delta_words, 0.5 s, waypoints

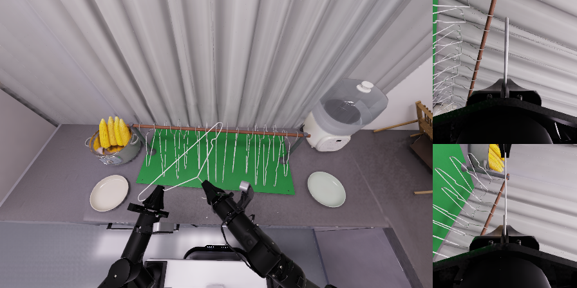R -32 460 138, -62 21 76, -31 -95 2, 2. L -196 512 139, 23 -7 97, -33 -94 1, 2. Camera 865, 0 85 53, 100 0 0

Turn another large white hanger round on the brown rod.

R right 1 up 1 near 1 tipaway 1 close 2 L down 1 near 3 ccw 1 open 58
